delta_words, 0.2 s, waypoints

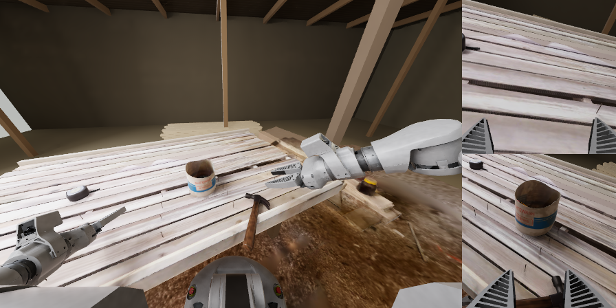R 151 307 371, -63 61 48, 52 -12 84, 59. L -484 454 319, -21 48 85, 90 -24 35, 119. Base. Camera 663, 0 48 88, 100 0 0

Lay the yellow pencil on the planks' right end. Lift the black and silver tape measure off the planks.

R left 21 up 8 away 14 tipnear 2 ccw 1 tipright 1 open 1 L left 39 down 3 away 13 tipnear 2 ccw 3 tipleft 1 close 1 B500500500
